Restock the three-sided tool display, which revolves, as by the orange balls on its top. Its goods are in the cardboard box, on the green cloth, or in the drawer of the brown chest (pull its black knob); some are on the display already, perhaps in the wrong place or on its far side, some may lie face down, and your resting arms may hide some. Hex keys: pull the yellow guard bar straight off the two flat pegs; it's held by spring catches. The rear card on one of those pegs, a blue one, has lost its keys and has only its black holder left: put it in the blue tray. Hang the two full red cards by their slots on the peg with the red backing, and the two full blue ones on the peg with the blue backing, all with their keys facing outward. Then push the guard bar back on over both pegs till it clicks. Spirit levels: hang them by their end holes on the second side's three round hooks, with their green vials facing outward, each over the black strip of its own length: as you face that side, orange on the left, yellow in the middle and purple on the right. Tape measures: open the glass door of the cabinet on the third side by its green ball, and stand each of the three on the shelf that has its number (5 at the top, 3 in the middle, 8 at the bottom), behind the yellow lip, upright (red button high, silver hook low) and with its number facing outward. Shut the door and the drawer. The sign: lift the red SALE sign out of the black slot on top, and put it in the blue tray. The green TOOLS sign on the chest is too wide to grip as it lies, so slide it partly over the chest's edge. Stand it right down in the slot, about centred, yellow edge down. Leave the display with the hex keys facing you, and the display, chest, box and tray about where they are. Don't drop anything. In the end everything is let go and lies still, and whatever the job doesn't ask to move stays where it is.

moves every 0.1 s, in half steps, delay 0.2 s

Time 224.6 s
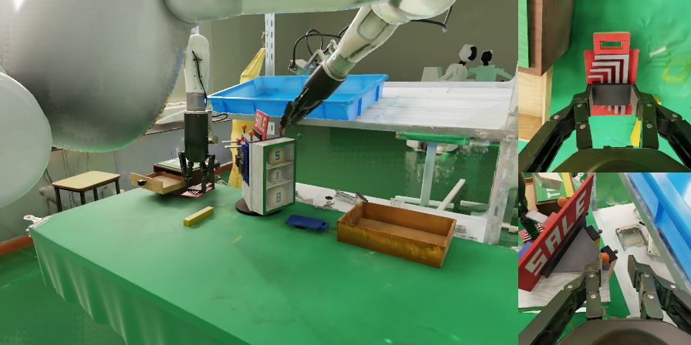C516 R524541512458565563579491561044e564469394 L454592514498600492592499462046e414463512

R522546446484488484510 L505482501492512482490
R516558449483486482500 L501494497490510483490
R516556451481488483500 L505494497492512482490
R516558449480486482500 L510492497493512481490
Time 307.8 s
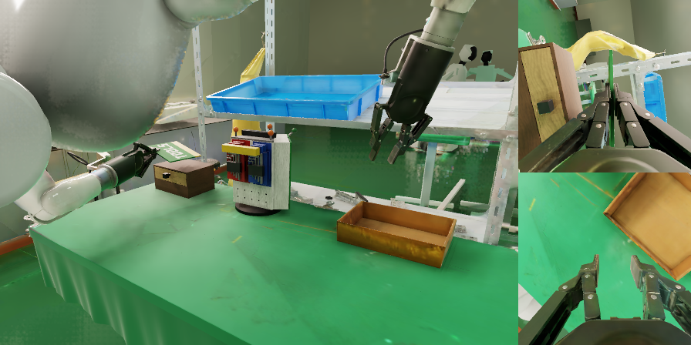C516 R569550435477595523597521513039e559445374 L421564538537490592512402485004e356534435

L536454486520530518497
L534452487519532517497
L534448487521532516497
L534450487521530516497e472466544
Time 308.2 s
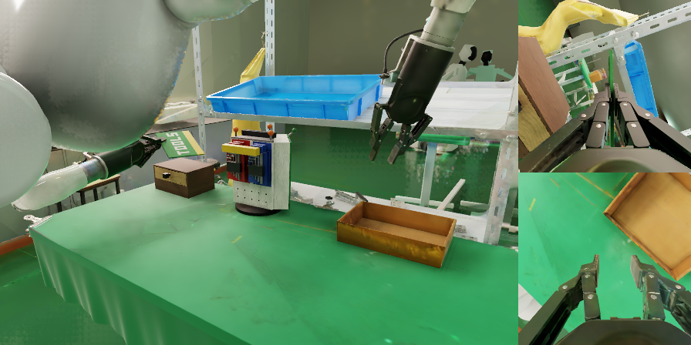C516 R569550435477595523597521513039e559445374 L428555535558484580518407469004e348527443

L536452486520530514497e476466542
L534452487520532514497
L534450487521532516497
L534450487522530515497
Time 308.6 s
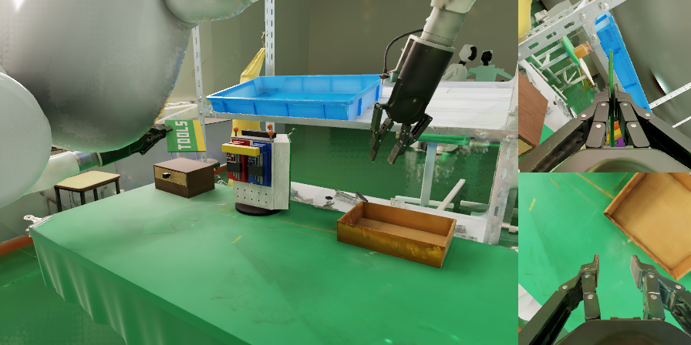C516 R569550435477595523597521513039e559445374 L435546532575482563519414452004e342519453

L535452484521530516497
L533452485521532516497
L533452485521532516497e495460547
L533452485522530515497e497460543
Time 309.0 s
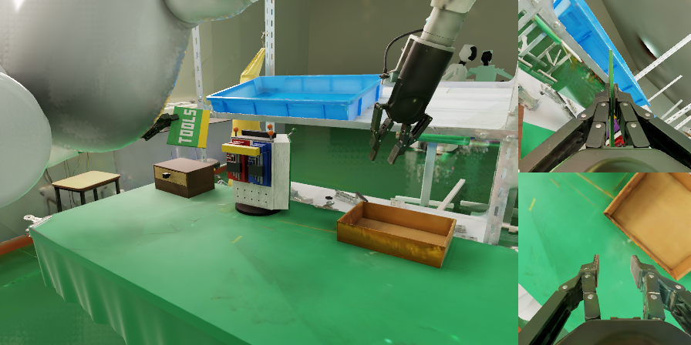C516 R569550435477595523597521513039e559445374 L442536530589483542515424437004e340510464

L533456485521530516497
L531454486521530516497
L530452485522530517497
L532452484522530517497
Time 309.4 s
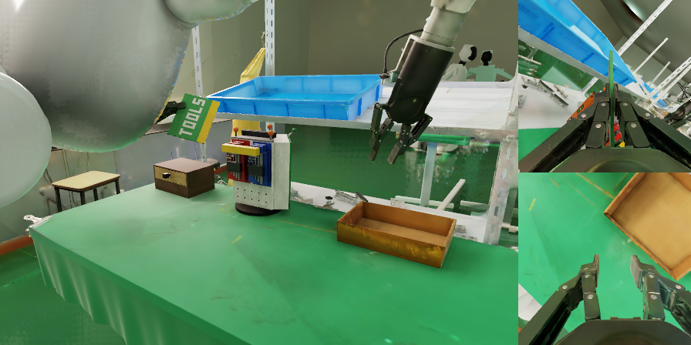C516 R569550435477594523597521513039e559445374 L448527527597489520508435424004e340502474

L531454486522530517497
L533456485522528517497
L535458484523528519497
L538464482523528519497
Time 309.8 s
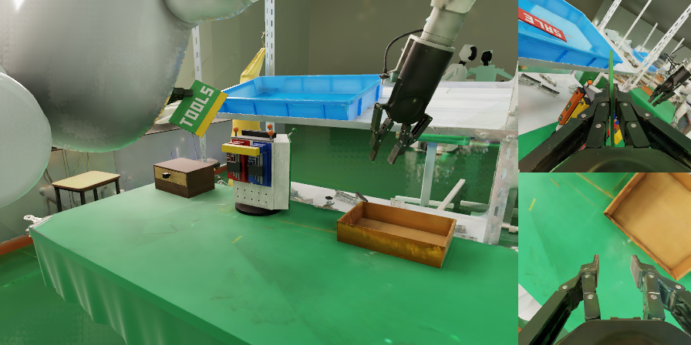C516 R569550435477594523597521513039e559445374 L456518524600500498498446416004e343494484

L541466483523526519497
L546472480522526522497
L547476482522526522497
L549484481522526522497
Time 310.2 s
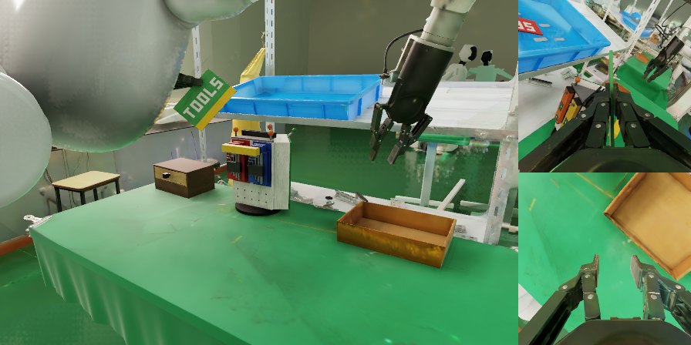C516 R569550435477594523597521513039e559445374 L464511520597517480488458410004e352489494

L552490479522524522497
L552496479522524522497
L552500479523524524497
L554502478523522524497
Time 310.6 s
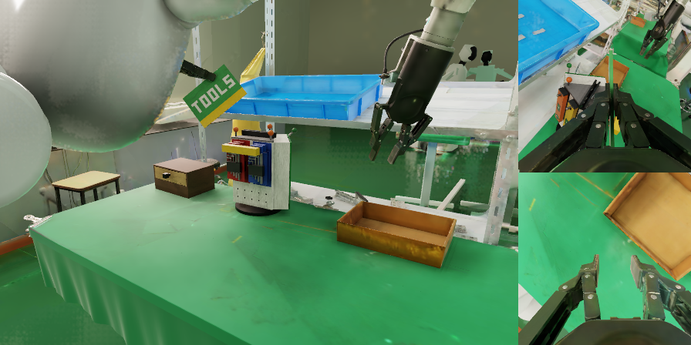C516 R569550435477594523597521513039e559445374 L475509516588535467478469407004e366479505

L554504478523520524497
L553510480526520524497
L553508480526520524497
L555508479525518523497
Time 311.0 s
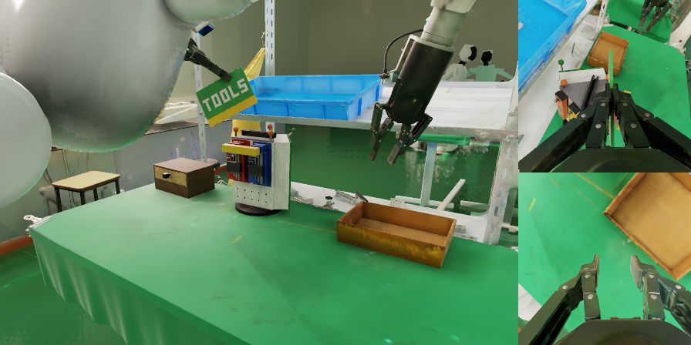C516 R569550435477594523597521513039e559445374 L486510512575555463468480407004e383465511

L558508480527518522497
L559508482529516522497
L556508481529514522497
L533504490519508512497
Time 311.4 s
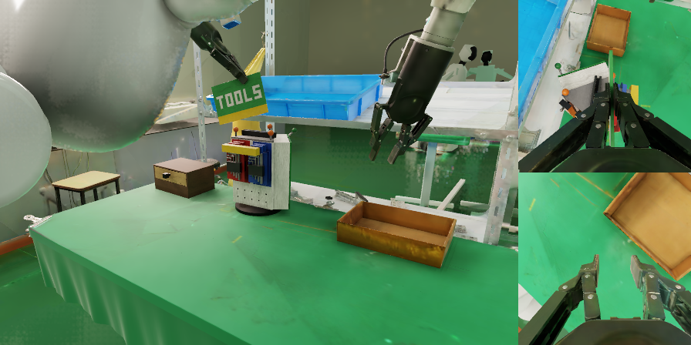C516 R569550435477594523597521513039e559445374 L498512508559573466459492409004e401452511

L528504493515506510497e546456475
L530508496519506512497e555452470
L539500487518508510497
L522502494511506507497
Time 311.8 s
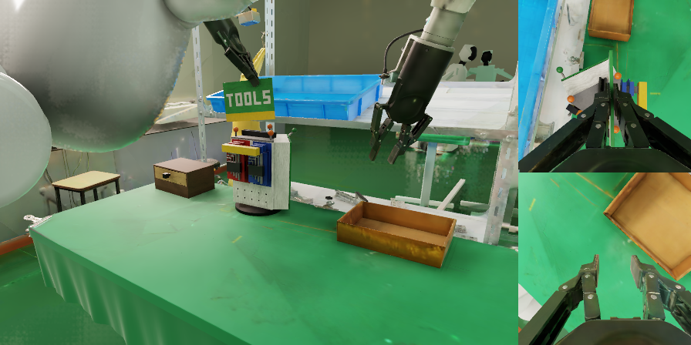C516 R569550435477594523597521513039e559445374 L505513505550582474454500411004e413443507

L509512499507502505497
L504518502505500504497
L505516504
L504516502504500502497e497490495
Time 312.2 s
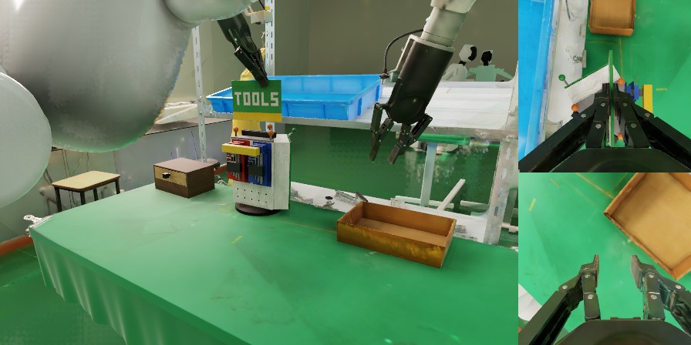C516 R569550435477594523597521513039e559445374 L509515504546585477451503413004e420439504

L503514501e494486494
L504510500504502500497
L504512502
L500506504
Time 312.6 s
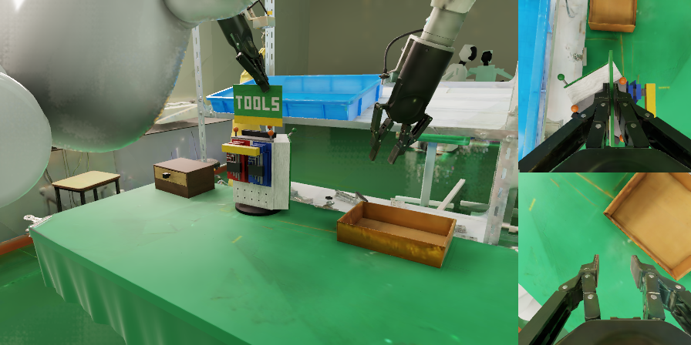C516 R569550435477594523597521513039e559445374 L510518503545586478450505414004e420438503

L500504507
L499502505
L499500505
L499500505
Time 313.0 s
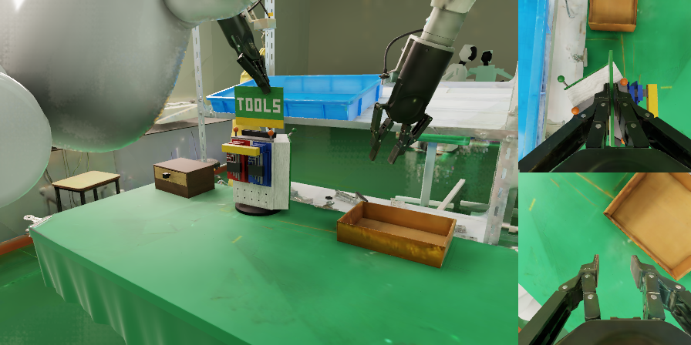C516 R569550435477594523597521513039e559445374 L510519503546586479450505414004e420439503

L498500504
hold
hold
hold
hold
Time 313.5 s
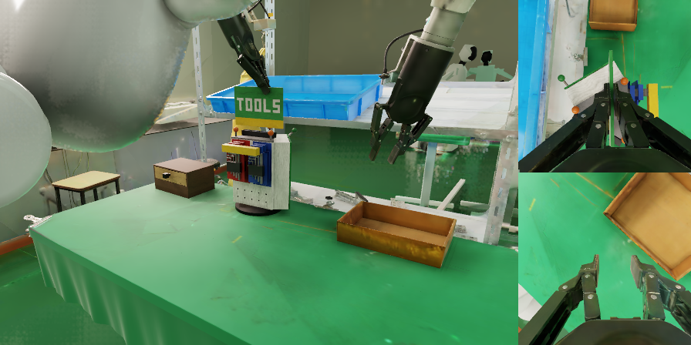C516 R569550435477594523597521513039e559445374 L510519504546587479450505413004e420439504

hold
L501504502
L502508503
L505512504500502500497
L505514504
L502512499
L501512497
L502514499e502498499
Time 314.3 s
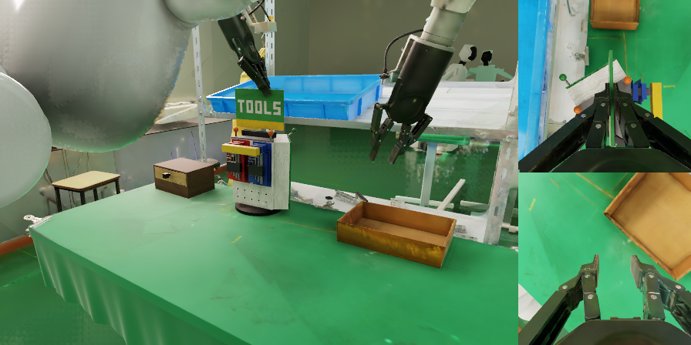C516 R569550435477594523597521513039e559445374 L511521505545587479450505414004e420440504

L500512500e501496497
L502508499
L502510499
L503510501
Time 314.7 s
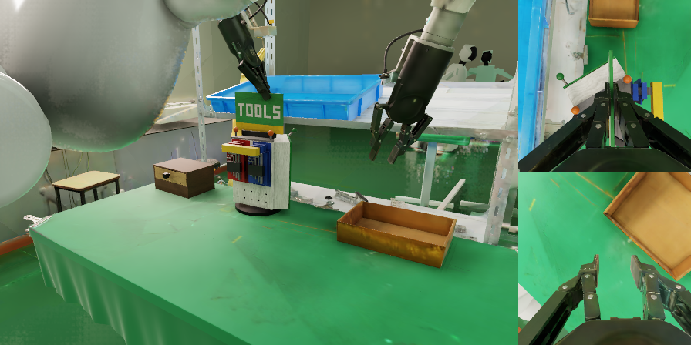C516 R569550435477594523597521513039e559445374 L510523504545587479449505414004e420440504

L501512502
L501514502
L501512502
L501506502
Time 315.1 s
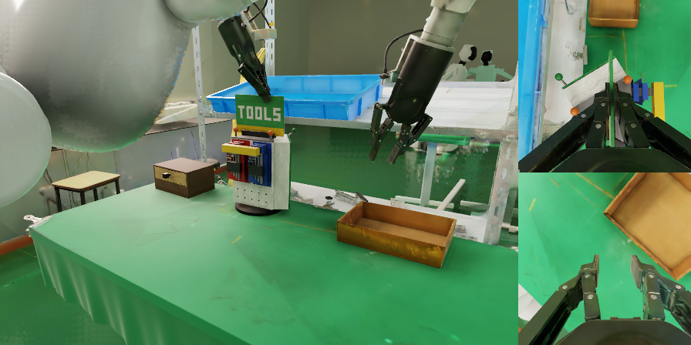C516 R569550435477594523597521513039e559445374 L511525504545587479449505414004e419440505

hold
L501504502
L501504502
L500500500
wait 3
L500500500500500500540
L500500500500500500540
L500500500500500500531
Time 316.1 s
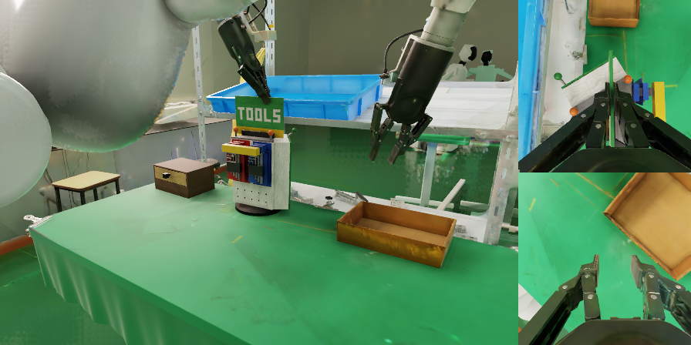C516 R569550435477594523597521513039e559445374 L511526505545587479449505414012e419441505

L500500500500500500511
hold
hold
hold
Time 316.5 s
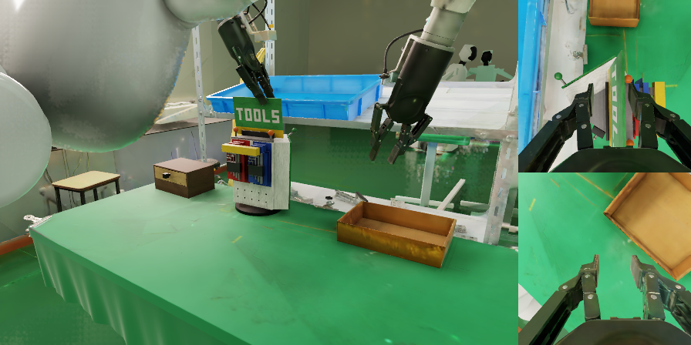C516 R569550435477594523597521513039e559445374 L511526505545587479449505414042e419440505

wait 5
L489480504
L478458510
L470436515
L462428515
L450452513
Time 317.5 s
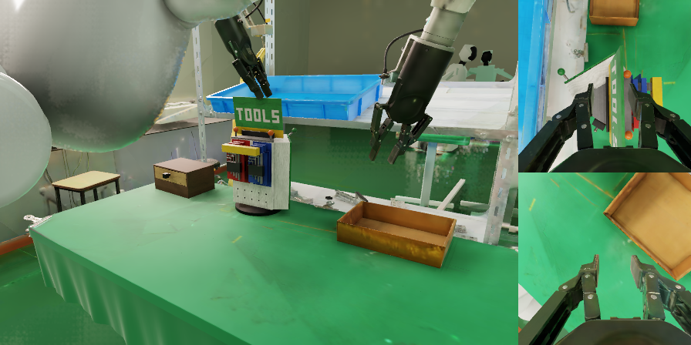C516 R569550435477594523597521513039e559445374 L506519507545587479450505414042e417438504

L445482509
L446496511
L469496507
L475498505
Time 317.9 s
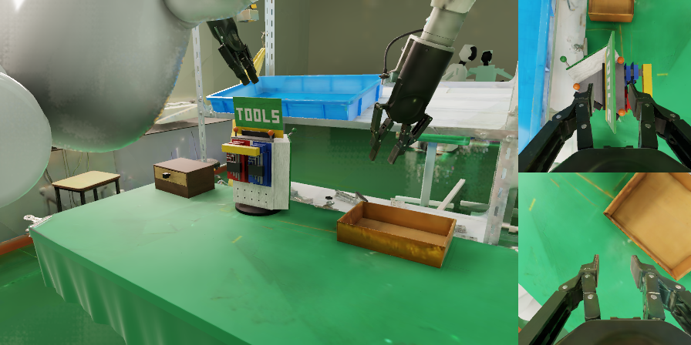C516 R569550435477594523597521513039e559445374 L496512509545586479449505414042e412435503

L473498504
L472496507e476486495
L477498504e482484492
L486496504
